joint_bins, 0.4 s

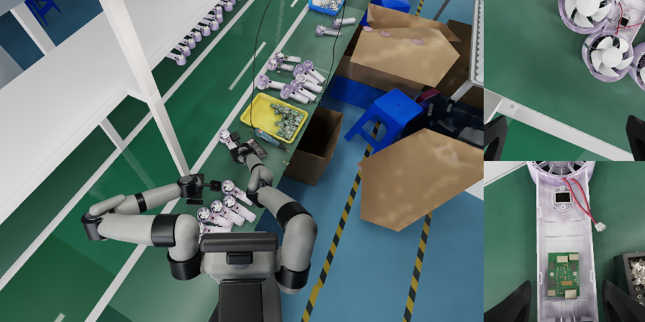R joints -49 -24 -120 4 111 14 -14, 604 16 27, 54 32 -78, 50 -87 -2, 53. L joints -53 73 -74 -141 -7 58 -57, 312 187 153, 3 1 -100, -100 -1 -3, 89. Camera -134 -6 1245, 49 -1 -87, -2 -100 0

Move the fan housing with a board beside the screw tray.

128 128 122 128 133 128 128 152 128 128 128 128 128 128 128 253
